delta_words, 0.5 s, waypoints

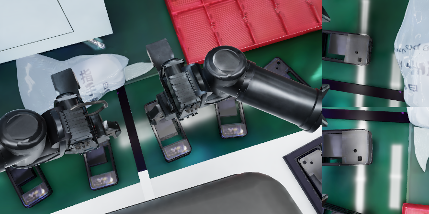R 35 797 215, 0 100 1, 93 0 37, 96. L -159 794 145, 0 100 0, 93 0 38, 92. Camera 907, 0 96 28, 100 0 0

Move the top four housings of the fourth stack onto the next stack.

R left 17 down 10 near 24 tipaway 0 close 1 L right 1 tipaway 0 open 1
